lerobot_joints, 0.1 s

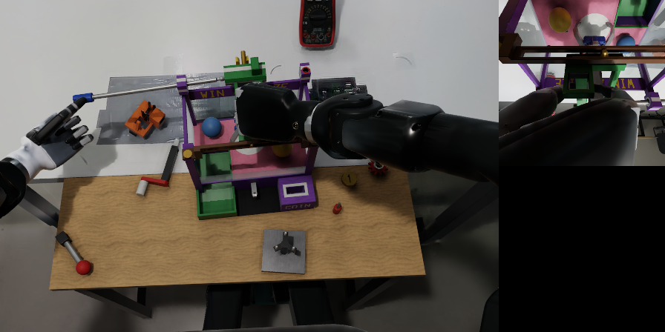R joints -108 -37 117 8 -33 -3 -13, 535 -19 201, 59 2 -81, -5 100 -1, 15, tips -6 92 167, -6 133 176, -16 97 119, -34 98 119, -51 98 109. L joints -82 59 -120 24 -151 -7 -19, 590 285 186, 52 -78 34, 64 10 -76, 16, tips -14 98 168, -14 142 176, 1 103 122, 22 107 121, 38 110 118. Camera 149 -7 872, 40 1 -92, -3 -100 -3
{"right_j1.pos": -107.7, "right_j2.pos": -36.8, "right_j3.pos": 116.7, "right_j4.pos": 8.4, "right_j5.pos": -32.7, "right_j6.pos": -3.0, "right_j7.pos": -13.2, "right_grip.pos": 16, "right_thumb_x.pos": -5.7, "right_thumb_y.pos": 91.7, "right_thumb_z.pos": 167.1, "right_index_x.pos": -5.7, "right_index_y.pos": 133.1, "right_index_z.pos": 175.6, "right_middle_x.pos": -16.3, "right_middle_y.pos": 96.5, "right_middle_z.pos": 119.3, "right_ring_x.pos": -34.0, "right_ring_y.pos": 97.6, "right_ring_z.pos": 119.1, "right_little_x.pos": -50.8, "right_little_y.pos": 97.8, "right_little_z.pos": 108.7, "left_j1.pos": -82.2, "left_j2.pos": 58.7, "left_j3.pos": -120.3, "left_j4.pos": 23.7, "left_j5.pos": -151.0, "left_j6.pos": -7.0, "left_j7.pos": -19.2, "left_grip.pos": 16, "left_thumb_x.pos": -13.6, "left_thumb_y.pos": 98.4, "left_thumb_z.pos": 168.2, "left_index_x.pos": -14.4, "left_index_y.pos": 141.5, "left_index_z.pos": 175.8, "left_middle_x.pos": 1.1, "left_middle_y.pos": 103.1, "left_middle_z.pos": 121.6, "left_ring_x.pos": 21.8, "left_ring_y.pos": 106.8, "left_ring_z.pos": 120.8, "left_little_x.pos": 37.6, "left_little_y.pos": 109.9, "left_little_z.pos": 117.7}

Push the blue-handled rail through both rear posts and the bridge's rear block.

{"right_j1.pos": -107.5, "right_j2.pos": -36.6, "right_j3.pos": 116.7, "right_j4.pos": 8.1, "right_j5.pos": -32.8, "right_j6.pos": -2.6, "right_j7.pos": -13.2, "right_grip.pos": 0, "right_thumb_x.pos": -5.7, "right_thumb_y.pos": 91.3, "right_thumb_z.pos": 167.3, "right_index_x.pos": -5.7, "right_index_y.pos": 132.8, "right_index_z.pos": 175.5, "right_middle_x.pos": -16.3, "right_middle_y.pos": 96.6, "right_middle_z.pos": 119.3, "right_ring_x.pos": -33.9, "right_ring_y.pos": 97.6, "right_ring_z.pos": 119.0, "right_little_x.pos": -50.8, "right_little_y.pos": 97.8, "right_little_z.pos": 108.7, "left_j1.pos": -79.5, "left_j2.pos": 58.1, "left_j3.pos": -117.7, "left_j4.pos": 25.0, "left_j5.pos": -152.9, "left_j6.pos": -10.6, "left_j7.pos": -22.8, "left_grip.pos": 0, "left_thumb_x.pos": -13.6, "left_thumb_y.pos": 98.2, "left_thumb_z.pos": 168.3, "left_index_x.pos": -14.4, "left_index_y.pos": 142.3, "left_index_z.pos": 176.0, "left_middle_x.pos": 1.1, "left_middle_y.pos": 103.1, "left_middle_z.pos": 121.5, "left_ring_x.pos": 21.8, "left_ring_y.pos": 106.8, "left_ring_z.pos": 120.8, "left_little_x.pos": 37.6, "left_little_y.pos": 109.9, "left_little_z.pos": 117.7}
